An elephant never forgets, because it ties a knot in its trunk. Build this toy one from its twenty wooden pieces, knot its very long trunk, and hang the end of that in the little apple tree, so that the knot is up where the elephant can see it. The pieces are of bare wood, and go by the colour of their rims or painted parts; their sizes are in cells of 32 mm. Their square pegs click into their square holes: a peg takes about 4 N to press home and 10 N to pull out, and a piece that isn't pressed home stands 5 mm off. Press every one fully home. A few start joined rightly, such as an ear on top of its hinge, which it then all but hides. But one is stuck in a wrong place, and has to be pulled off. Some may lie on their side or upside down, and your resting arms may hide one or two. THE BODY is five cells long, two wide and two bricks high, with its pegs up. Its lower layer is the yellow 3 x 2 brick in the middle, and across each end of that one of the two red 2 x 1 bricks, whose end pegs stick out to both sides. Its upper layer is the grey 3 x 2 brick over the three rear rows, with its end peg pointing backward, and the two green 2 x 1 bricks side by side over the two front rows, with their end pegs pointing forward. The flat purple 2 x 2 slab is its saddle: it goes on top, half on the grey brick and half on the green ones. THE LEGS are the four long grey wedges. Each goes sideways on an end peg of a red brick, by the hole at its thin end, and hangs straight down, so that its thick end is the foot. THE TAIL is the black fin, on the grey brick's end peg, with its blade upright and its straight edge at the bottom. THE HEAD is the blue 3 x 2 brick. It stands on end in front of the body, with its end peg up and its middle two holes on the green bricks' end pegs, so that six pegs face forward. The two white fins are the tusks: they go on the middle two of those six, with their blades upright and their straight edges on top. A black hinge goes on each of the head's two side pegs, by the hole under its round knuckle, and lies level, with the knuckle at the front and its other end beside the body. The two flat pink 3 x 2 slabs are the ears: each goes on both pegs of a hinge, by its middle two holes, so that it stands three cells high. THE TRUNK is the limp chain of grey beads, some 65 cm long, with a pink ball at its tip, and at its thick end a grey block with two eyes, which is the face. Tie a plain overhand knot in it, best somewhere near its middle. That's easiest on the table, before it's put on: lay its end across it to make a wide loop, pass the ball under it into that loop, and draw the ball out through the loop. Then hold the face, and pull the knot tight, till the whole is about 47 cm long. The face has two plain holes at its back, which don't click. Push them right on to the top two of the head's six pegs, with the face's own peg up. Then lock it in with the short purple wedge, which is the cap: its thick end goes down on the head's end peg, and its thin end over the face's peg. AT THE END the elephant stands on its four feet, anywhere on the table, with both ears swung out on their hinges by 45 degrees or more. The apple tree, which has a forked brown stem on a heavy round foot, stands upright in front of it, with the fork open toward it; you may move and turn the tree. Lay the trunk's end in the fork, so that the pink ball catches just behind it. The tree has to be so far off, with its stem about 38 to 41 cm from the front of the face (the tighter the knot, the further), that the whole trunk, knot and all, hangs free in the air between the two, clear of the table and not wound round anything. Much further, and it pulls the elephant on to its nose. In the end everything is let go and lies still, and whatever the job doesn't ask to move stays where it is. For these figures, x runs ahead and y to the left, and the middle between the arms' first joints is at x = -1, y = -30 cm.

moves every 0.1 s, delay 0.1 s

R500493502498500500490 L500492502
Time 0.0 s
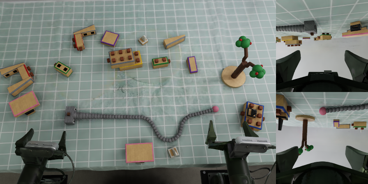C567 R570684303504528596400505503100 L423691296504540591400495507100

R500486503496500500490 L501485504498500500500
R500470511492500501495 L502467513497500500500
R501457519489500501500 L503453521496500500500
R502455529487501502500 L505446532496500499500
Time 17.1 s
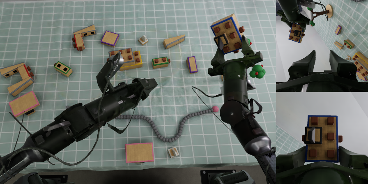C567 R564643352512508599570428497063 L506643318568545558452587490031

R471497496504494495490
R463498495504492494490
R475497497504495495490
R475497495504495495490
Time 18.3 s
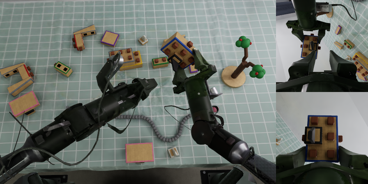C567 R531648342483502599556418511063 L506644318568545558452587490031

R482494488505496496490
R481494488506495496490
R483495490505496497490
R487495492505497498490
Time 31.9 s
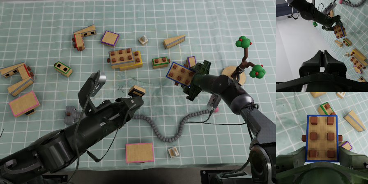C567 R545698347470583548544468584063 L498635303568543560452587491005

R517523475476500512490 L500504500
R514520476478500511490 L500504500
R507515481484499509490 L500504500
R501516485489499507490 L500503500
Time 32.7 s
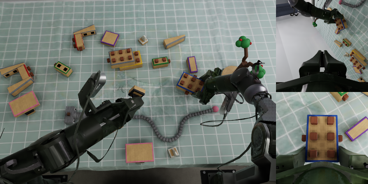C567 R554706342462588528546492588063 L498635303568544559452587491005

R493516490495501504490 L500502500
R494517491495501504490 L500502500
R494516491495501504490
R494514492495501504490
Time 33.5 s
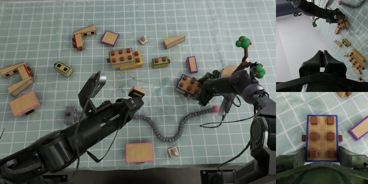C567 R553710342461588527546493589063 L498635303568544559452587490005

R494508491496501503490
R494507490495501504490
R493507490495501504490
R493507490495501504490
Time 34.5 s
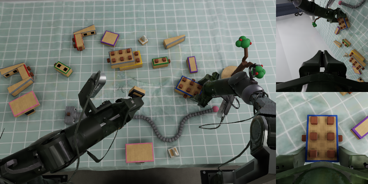C567 R553712341460588526548496588063 L498635303568544559452587490005

R497502496
R498502497
R498502497
R498502497
R498502497
R498502497
R498502497
R499502497
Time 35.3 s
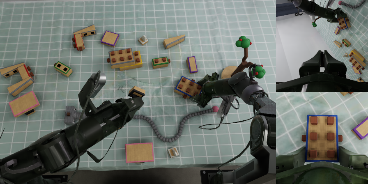C567 R553712340459588525548497588063 L498635303568544559452587490005

R499501497
R499501498
R499501498
R499501498
R499501498499499500516 L499505505499499501496
R499501498499499500516 L497510510497497502496
R499501498499500500512 L493521518494494505496
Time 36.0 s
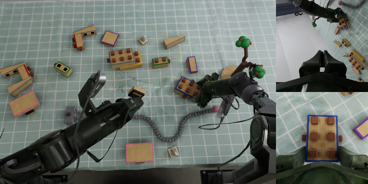C567 R552712340459588524547498588071 L498636303567545559452587488005

R501500499 L490529524491491507496
L491529522492492508496
R502494500 L488531522491492508496
R503490499 L486532524490491508496
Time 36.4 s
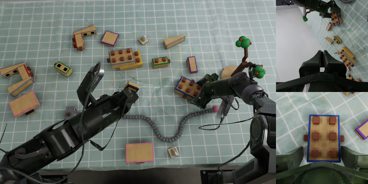C567 R552712339458588523547499588078 L494644311558554561449582475005

R504487500 L486531523490492507496
R506478500 L484533522488491507496
R508471501503500498500 L483533521487491506496
R508470502503500498500 L484530519488492506496
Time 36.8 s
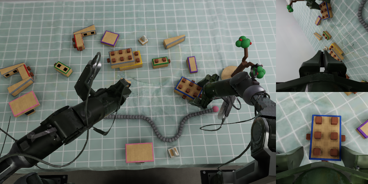C567 R552708337457588522547501588078 L488655318547566559448574458005

R508474503503500498500 L483529518488492505496
R508478503503500498500 L481530519487491504496
R507481503503501498500 L483525517489492503496
R506486504503501498500 L481526516488492503496
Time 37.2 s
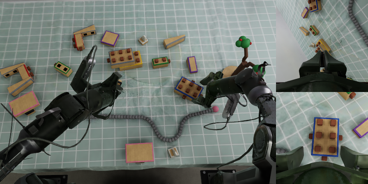C567 R554703336458588521546501589078 L482664323539575554450566444005

R505489505503501498500 L479527516486491502496
R504491506503501498500 L482523514488492502496
R504492506503501498500 L481524513487492501496
R504492506503500498500 L478526514486491500496
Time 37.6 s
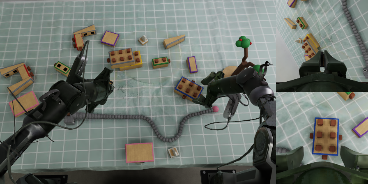C567 R554702336458588521547501588078 L474673328531584545457554428005

R504492506503500498500 L483521511488493499496
R504492506504500498500 L481522510487492498496
R504492506503501498500 L478523511485490496496
R504492506503501498500 L484517509489493497496
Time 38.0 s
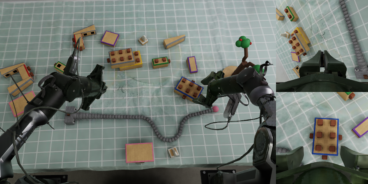C567 R554702336458588521547501589078 L466681332529589534467543416005

R504492506503501498500 L482518509488492496496
R504492506504500498500 L480520509486491494496
R504492506504500498500 L475523511484489492496
R503494505503500499500 L474523510484488490496
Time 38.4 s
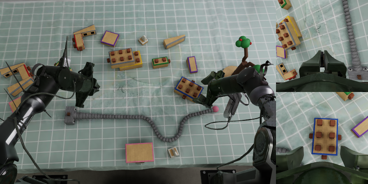C567 R554702336458588521547501588078 L459687334530592526479533408005

R503495505503500499500 L475521510485488488496
R503495505503500499500 L476518510486487487496
R503495505 L476515511487487485496
R503495505 L477513511488487484496
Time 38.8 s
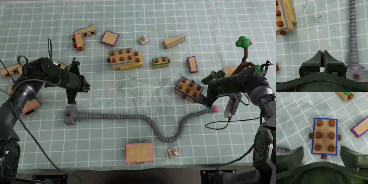C567 R554702337458588522547501588078 L449695338540590516501517401005

R503495505 L476511512490487483496
R502495505 L476509513492487483496
R502496504 L477509513494488484496
R501497502 L479509512495489485496
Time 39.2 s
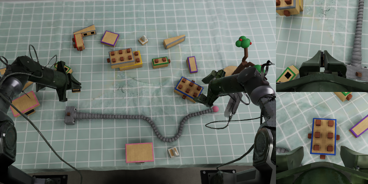C567 R554701337458588522547500588078 L439700341554583516520505402005

R501497502 L487506509497493489496
R501497502 L493508506499496493496
R501498502 L497510504500499495496
R501498502 L499512503500499496496
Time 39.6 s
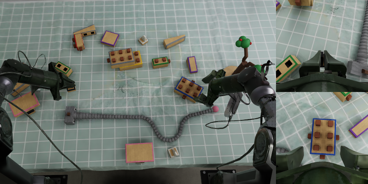C567 R555701337458588523547499588078 L435702344560578518527501404005

R501498502 L499511501499499497496
R501498502 L499511501
R501498502 L499511501
R501498502 L499511501
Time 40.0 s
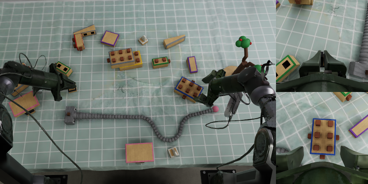C567 R555701337458588523547499588078 L435705344561577518528500404005

R501498502 L499511500
L500510500
L500509500
L500507501
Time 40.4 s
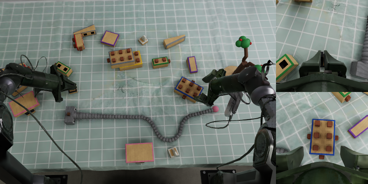C567 R555700338458588523547499588078 L435708344561577518528500404005

L500505501
L500503500
L500503500
L500503500
L500503500
L500503500
L500503500
L500502500
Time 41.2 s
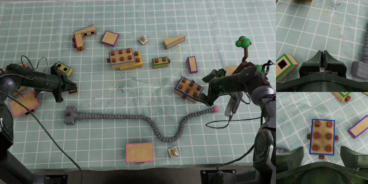C567 R555700338458588524547498588078 L435708344561577518528500404005

hold
hold
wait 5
R497500498500498499460 L500500500500500500515
R495500497501495498460 L500500500500500500515
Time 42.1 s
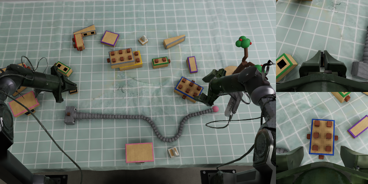C567 R555700338459588524547498588070 L435709344562577518528500404007

R489500493502489496470 L500500500500500500511
R484500490503483495489
R480500487504478494500 L498496500
R479500485504476493500 L497492499
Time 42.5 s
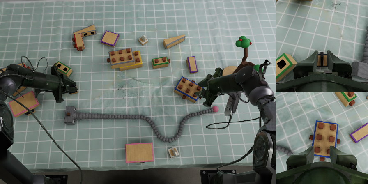C567 R552699337460589523537493593033 L435709344562577518528500404019

R479501482503475493500 L494482498
R479502480502475493500 L492473497
R480503478502475493500 L493471497
R480503478502475493500 L494474497
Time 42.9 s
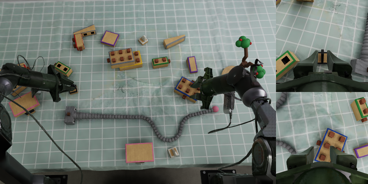C567 R545698333461590518508483598033 L432704344562576519529500404019

R482503477502475494500 L497483497
R483503477502474494500 L498489498
R483503476502474494500 L499492498
R484503476502474493500 L500493499
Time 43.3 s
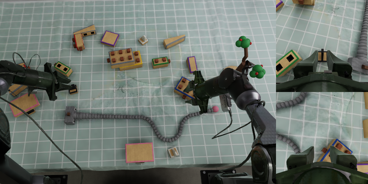C567 R540697329463592514481478596033 L431701343562576519529500404019

R485503476502475493500 L500493499
R486503476502475493500 L500493499
R487503476502475494500 L500493499
R488503476502474494500 L500492499
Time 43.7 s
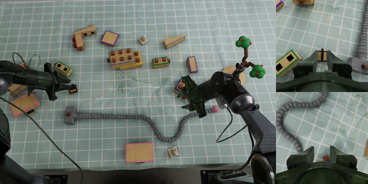C567 R535696324466593511458475587033 L431701343562576519529500404019

R489503477503474494500 L500494499
R490503477503475493500 L500496500
R494504482501482495500 L500498500
R495504483500484495500 L500498500
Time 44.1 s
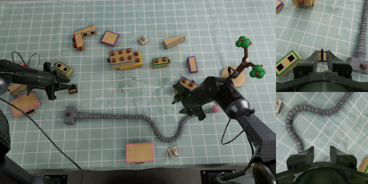C567 R531695319469595508434473570033 L431700343562576518529500404019

R496504483500484496500 L500498500
R496504483500484496500 L500498500
R498504485499488497500 L500498500
R498504485499489496500
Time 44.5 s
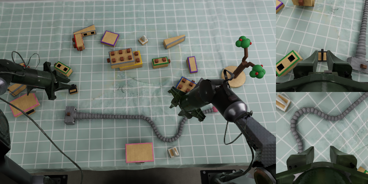C567 R530695317471595507425473560033 L431700343562577518528500404019

R497504485500488496500
R497504484500486496500
R498504485500486496500
R499504487499490497500
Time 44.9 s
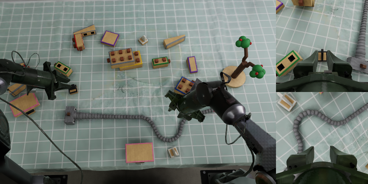C567 R528695314473596506417473549033 L431700343562577518528500404019

R501505490498494498500
R502505491498496498500
R502505491498497498500
R502505492497498498500
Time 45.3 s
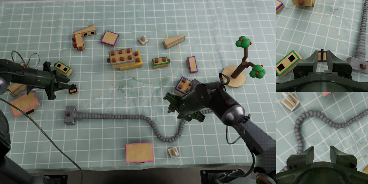C567 R528695313473596506415473546033 L431700343562577518528500404019

R501505492497498498500
R501505492497498499500
R501505493497498499500
R501505493497498499500
R501505493497498499500
R501505492497498499500
R501505493497498499500
R501505492497498498500
R501505493497498499500
R501505493497499499500
R501505493497499499500
R501505493497498499500
R501505493497499499500
R501505493497499499500
R501505493497498499500
R501505493497499499500
R501505493497499499500
R501505493497499499500
R501505493497499499500
R501505493497499499500
R498504489500491497500
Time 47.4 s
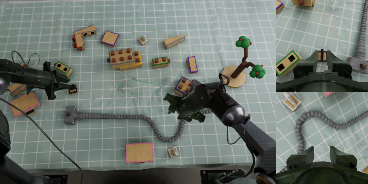C567 R528695313474596506415474545033 L431700343562577518528500404019

R496502486502483496500
R494500484504478495500
R494497485505476495500
R495497485506476495500
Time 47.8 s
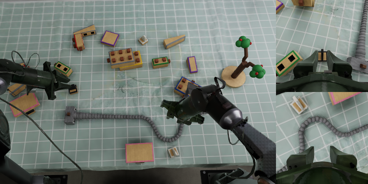C567 R527695309476597503408476530033 L431700343562577518528500404019

R496497486506475495500
R496497486506475495500
R496497487506476495500
R497497487506476495500
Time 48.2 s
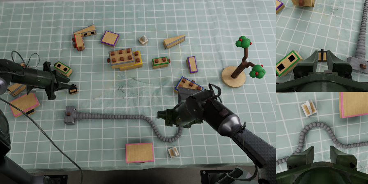C567 R525694304480598503402480503033 L431700343562577518528500404019

R497497487506476495500
R498497487506475495500
R498497488506475495500
R498497488506475495500
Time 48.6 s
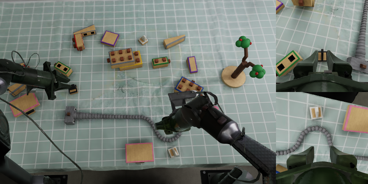C567 R524693300483599505404485475033 L431700343562577518528500404019

R498497488506476495500
R499497489506476495500
R499497489506476495500
R499496490507475495500
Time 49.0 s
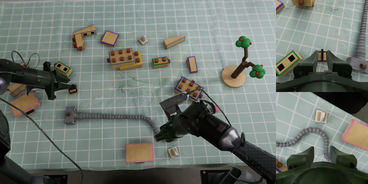C567 R523692296487599507414492450033 L431700343562577518528500404019

R499496490507475495500
R499496490507476495500
R499496490506476495500
R500496491506476495500
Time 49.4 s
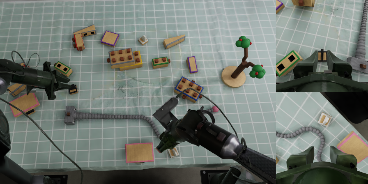C567 R522691291489599511433501426033 L431700343562577518528500404019

R500496491507476495500
R500495492507476495500
R500495492507476495500
R500495492507476495500
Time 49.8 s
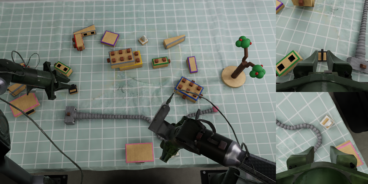C567 R522690288490598515455509411033 L431700343562577518528500404019

R500496492507476495500
R500495493507476495500
R500495493507476495500
R500495494507476495500
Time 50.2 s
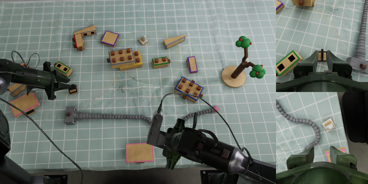C567 R522688286491598519478517404033 L431700343562577518528500404019

R500495494507476495500
R500494494508476495500
R500494494508476496500
R499494494508476496500
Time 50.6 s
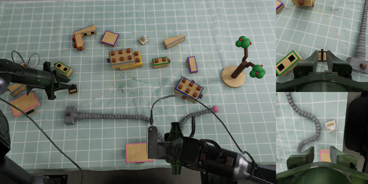C567 R521687283490597524505524403033 L431700343562577518528500404019

R499494494508476495500
R499494495508476495500
R500494495508477495500
R500494495508477495500
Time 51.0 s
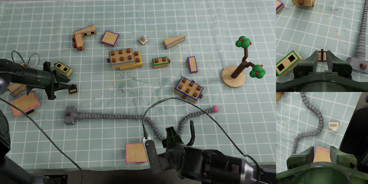C567 R521685281487595529531531410033 L431700343562577518528500404019

R499494495509477495500
R499493495509477495500
R499493496509477495500
R499493496509477496500
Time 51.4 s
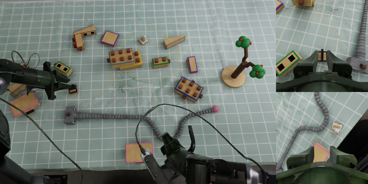C567 R520683279483593534557537427033 L431700343562577518528500404019

R498493496509477496500
R498493496510477496500
R498492496510477495500
R498492496510477495500
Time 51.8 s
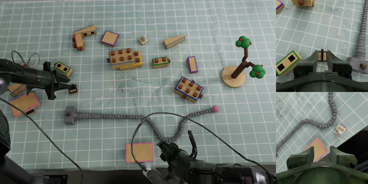C567 R520681277478590537573540445033 L431700343562577518528500404019

R498492496510477496500
R498492495511477496500
R498492495511478496500
R498494496511479495500
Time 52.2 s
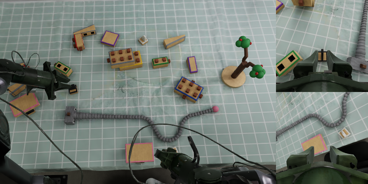C567 R519678275471587540587542474033 L431700343562577518528500404019

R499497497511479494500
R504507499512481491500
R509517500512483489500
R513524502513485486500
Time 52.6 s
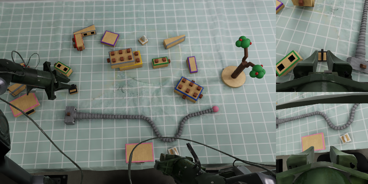C567 R519679273468584543593537497033 L431700343562577518528500404019

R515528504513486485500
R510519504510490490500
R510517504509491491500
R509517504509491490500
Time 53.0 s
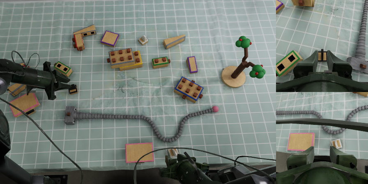C567 R524686274472582549596525514033 L431700343562577518528500404019

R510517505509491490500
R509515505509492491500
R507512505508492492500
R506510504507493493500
